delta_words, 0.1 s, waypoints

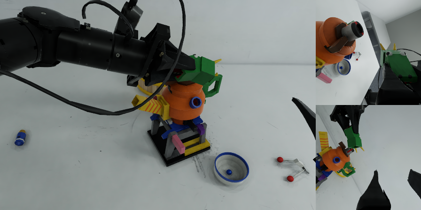R 219 183 238, -45 -10 89, 50 -85 16, 56. L 47 215 333, 92 34 19, 38 -86 -34, 30. Camera 515, 1 67 74, 100 -1 0

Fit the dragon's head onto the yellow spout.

R right 1 up 6 away 1 tipaway 1 open 1 L left 50 down 10 tipaway 15 cw 3 tipleft 5 close 12
